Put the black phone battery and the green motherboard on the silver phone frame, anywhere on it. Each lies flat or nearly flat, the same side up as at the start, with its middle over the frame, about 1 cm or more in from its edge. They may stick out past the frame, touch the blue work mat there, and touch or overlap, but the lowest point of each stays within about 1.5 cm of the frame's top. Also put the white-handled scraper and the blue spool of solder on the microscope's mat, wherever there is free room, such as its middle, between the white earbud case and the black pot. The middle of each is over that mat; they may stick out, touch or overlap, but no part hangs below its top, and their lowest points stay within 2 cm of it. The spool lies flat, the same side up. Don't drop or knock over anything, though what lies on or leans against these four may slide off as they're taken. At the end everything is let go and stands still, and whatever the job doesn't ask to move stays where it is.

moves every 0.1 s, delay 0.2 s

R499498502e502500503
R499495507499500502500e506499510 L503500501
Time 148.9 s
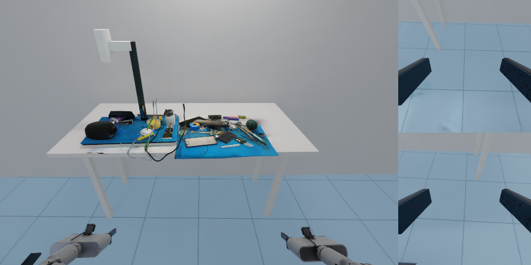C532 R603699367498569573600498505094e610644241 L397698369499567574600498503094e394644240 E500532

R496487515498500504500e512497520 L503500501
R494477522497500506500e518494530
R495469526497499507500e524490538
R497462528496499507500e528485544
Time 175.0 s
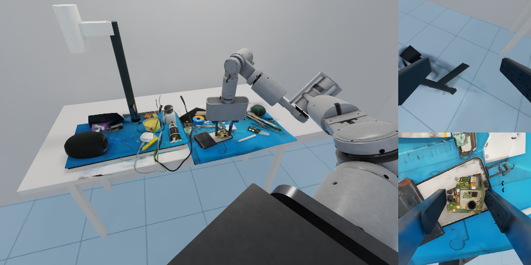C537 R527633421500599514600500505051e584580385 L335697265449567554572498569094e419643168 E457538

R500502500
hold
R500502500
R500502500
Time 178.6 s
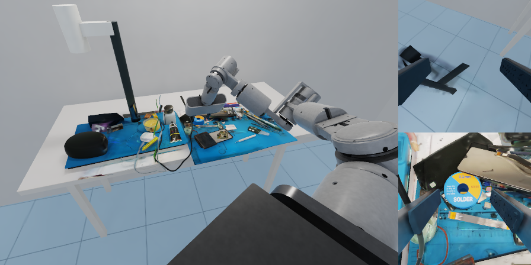C537 R501628446486582556597500525067e572588384 L334697265449567554572498569094e419643168 E457538

R498512507
R499507504500500500494
R500502501500500500494
R500500500500500500489
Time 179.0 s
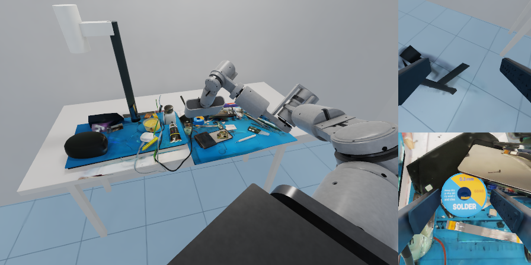C537 R500632449486582556597500525065e572589383 L334697265449567554572498569094e419643168 E457538

R500500500500500500489
R500500500500500500489
R500500500500500500489
R500500500500500500494
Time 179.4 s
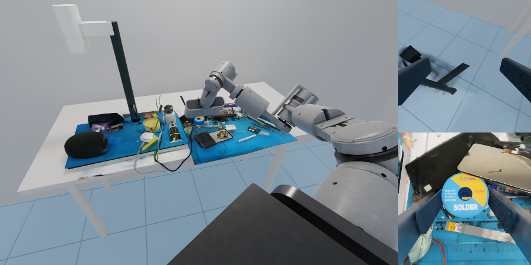C537 R500632449486582556597500525058e572589383 L334697265449567554572498569094e419643168 E457538

R500500500500500500494
R501496495500500500494
R502491490500500500504
R504483484
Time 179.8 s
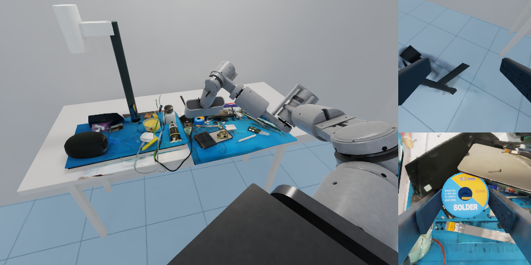C537 R500632448486582556597500525058e572589383 L334697265449567554572498569094e419643168 E457538

R506478480
R507476474
R508476470
R508476469
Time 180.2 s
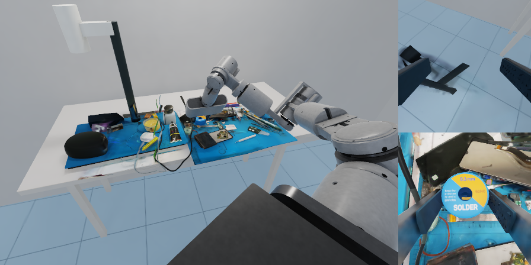C537 R502625439486582555597499525058e574586384 L334697265449567554572498569094e419643168 E457538

R508475470
R505485483
R501496496
hold
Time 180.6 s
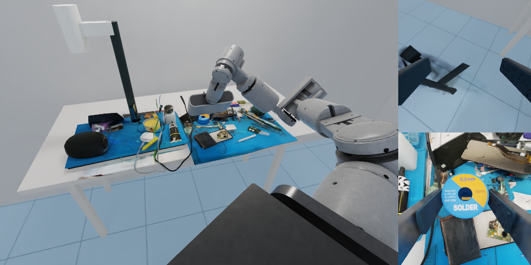C537 R505615428486582556597499526058e575583385 L335697265449567554572498569094e419643168 E457538

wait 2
R489499490499498500500e491498501
R461494465496490498500e467490502
R434485436495482494500e440477501
R427473420499477491500e424462496
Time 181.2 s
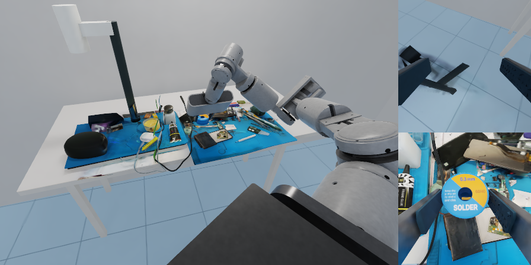C537 R499615422485584552595499530058e567579385 L335697265449567554572498569094e419643168 E457538

R439464421505477488500e425452489
R459464436509481487500e437451484
R478475461508488491500e461466486
R492489485503496497500e486486494
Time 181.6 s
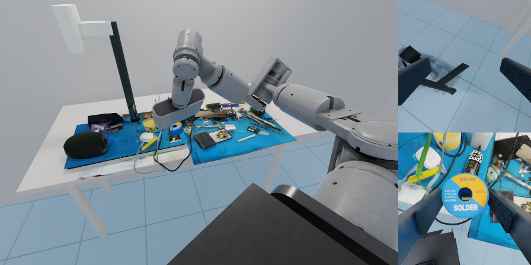C537 R473603391482584551579482558058e543566383 L334697265449567554572498569094e419643168 E457538

R499498497
hold
hold
hold
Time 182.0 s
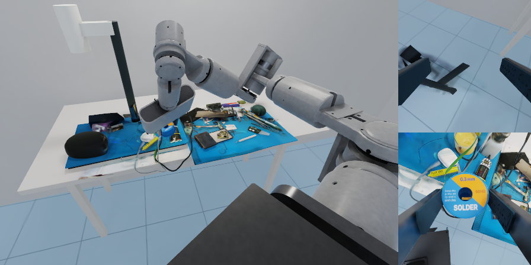C537 R472600388483583553577478560058e535560380 L334697265449567554572498569094e419643168 E457538

R492499500500499501500e497502499
R469497502498497506500e490508495
R443495505496495511500e481516490
R427494511495495514500e473524484
R421497519495496514500e469529478
R426507528496497512500e468531474
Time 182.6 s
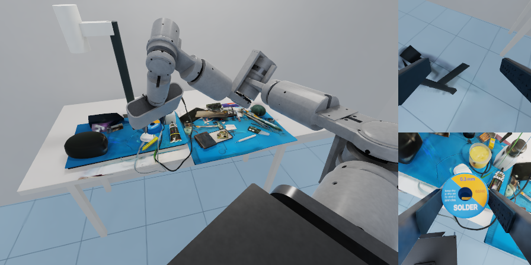C537 R451597391468582547575491565058e529566376 L334697265449567554572498569094e419643168 E457538

R437521533498497509500e470533471
R453538533498498504500e473532469
R468552528498498499500e476528469
R480557519499498497500e481523473
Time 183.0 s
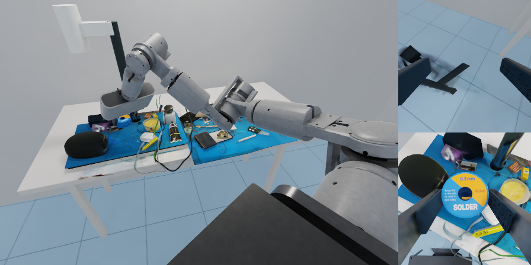C537 R424605405456579543573503569058e517578365 L334697265449567554572498569094e419643168 E457538

R489551510499498496500e487518479
R495533503500498497500e492510486
R498512500e497504495
R499502500
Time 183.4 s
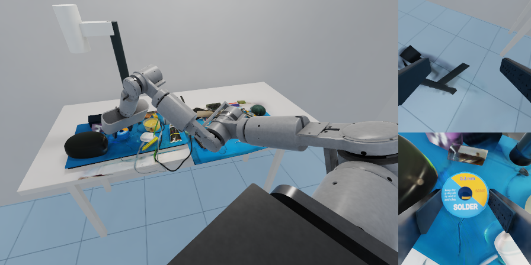C537 R419626410459582541571500571058e511586356 L334697265449567554572498569094e419643168 E457538

hold
hold
hold
hold
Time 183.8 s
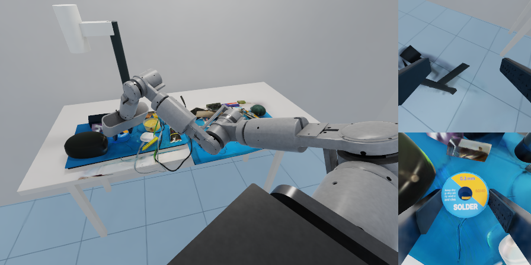C537 R419626410459582541570500571058e510587355 L334697265449567554572498569094e419643168 E457538

R500501500
R500503500
R500503500
R500503500
R500504500
R500504500
R500502500
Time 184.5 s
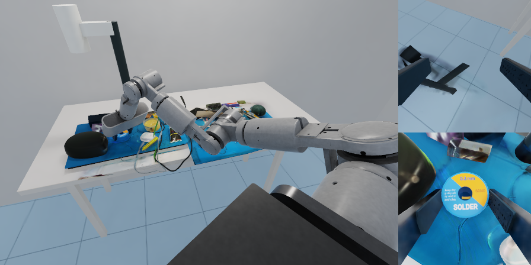C537 R418626410458581541570500571058e510587355 L334697265449567554572498569094e419643168 E457538

R500501500
R500502500
R500502500
R500502500
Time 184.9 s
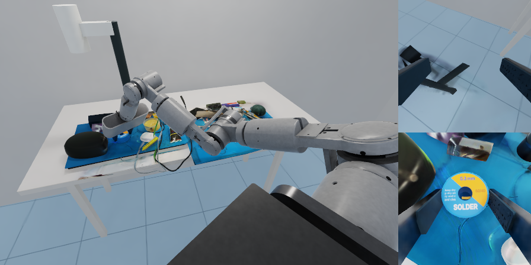C537 R418627410458581541570500571058e510588355 L334697265449567554572498569094e419643168 E457538

R500502500
R500503500
R500503500
R500500500
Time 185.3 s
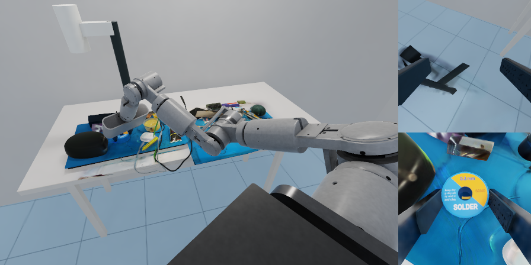C537 R418627410458581541570500571058e510588355 L334697265449567554572498569094e419643168 E457538

R500500500
hold
hold
R500500500500500500514
R500500500500500500513
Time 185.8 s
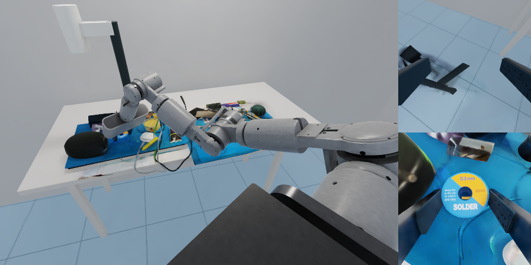C537 R418627411458581541570500571058e511588355 L334697265449567554572498569094e419643168 E457538

R505492495500500500507
R510484490
R520476481
R528472474
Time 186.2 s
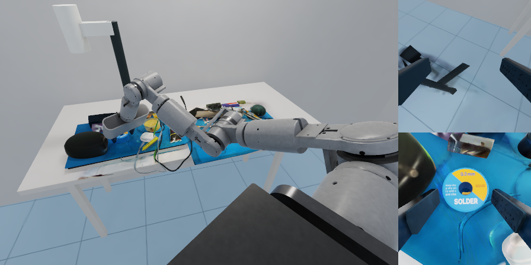C537 R420625408458581541570500571071e512589356 L334697265449567554572498569094e419643168 E457538

R518484483
R505496496
hold
hold
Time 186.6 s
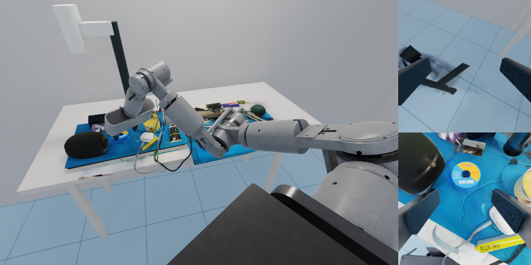C537 R427617401458581541570500572071e514592357 L334697265449567554572498569094e419643168 E457538

hold
R500501499500499499500e501499501
R500501496500495498500e502498504
R502502491500491497500e506497508
R504501488499486495500e508493512
R507502485499482493500e510490515
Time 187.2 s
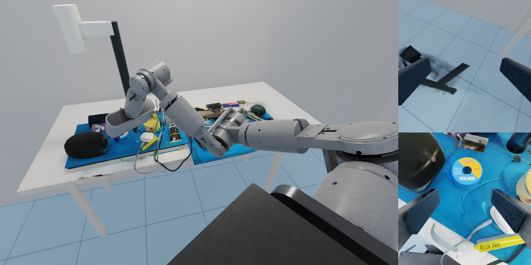C537 R427619399458583538565499576071e515591359 L334697265449567554572498569094e419643168 E457538

R510503482499480492500e513488518
R515504480499478491500e515486519
R520503479498476491500e517485520
R525502478497474491500e519483521
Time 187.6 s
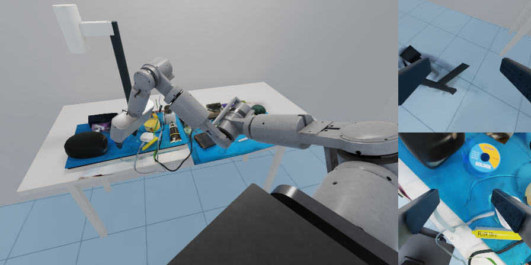C537 R431620391458588524539493592071e521587365 L334697265449567554572498569094e419643168 E457538

R530501479496474491500e520482520
R533499479495475492500e521482519
R535497480494476493500e521482518
R536495481494477494500e521482516
